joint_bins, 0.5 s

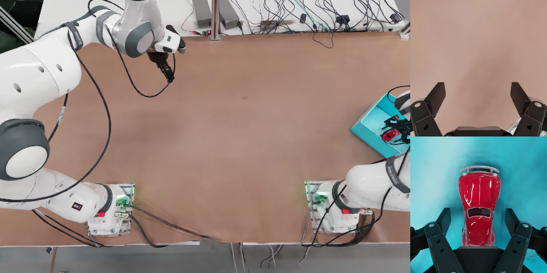R joints -17 18 -28 -144 22 160 -4, 294 -874 14, -1 -1 -100, -87 -50 1, 76. L joints -24 3 -7 -111 0 115 27, 490 226 296, 0 0 -100, -85 -52 0, 87. Camera -61 46 1030, 34 2 -94, -2 -100 -3

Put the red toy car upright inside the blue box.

147 74 97 128 58 86 178 221 128 128 128 128 128 128 128 255
